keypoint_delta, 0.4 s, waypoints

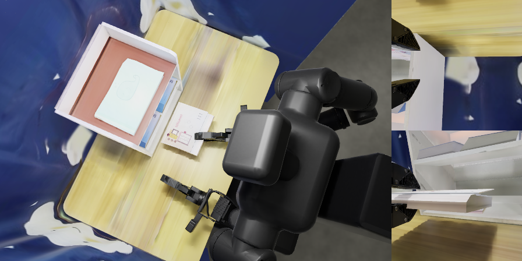R 10 1192 185, -98 21 4, 21 97 -9, 22. L -118 1184 24, -87 16 46, -15 -99 6, 48. Camera 1287, 0 98 18, 100 0 0

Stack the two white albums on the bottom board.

R374511556503518498496483501 L501503498498497500501506498
